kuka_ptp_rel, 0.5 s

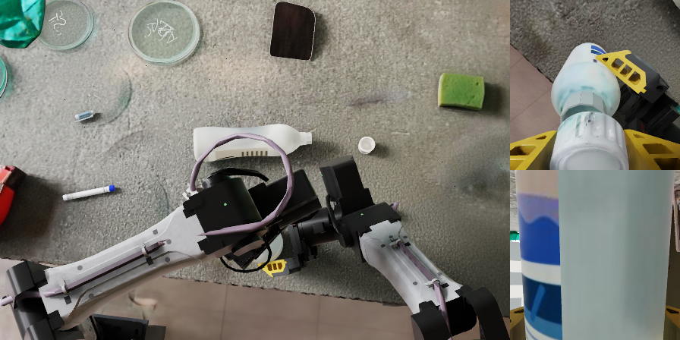R joints 27 92 44 -20 -63 109, 193 -13 105, -26 87 -41, -94 -32 -9, 72. L joints -58 100 100 -83 -2 -110, 189 -4 202, 10 -9 -99, 79 -59 13, 43. Camera 53 -19 1049, 27 3 -96, 12 -99 0

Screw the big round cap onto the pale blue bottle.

R: GRIP(58.0)
L: PTP_REL {A1 -0.09, A2 0.03, A3 -0.08, A4 0.12, A5 -0.01, A6 -0.09}
L: GRIP(28.3)
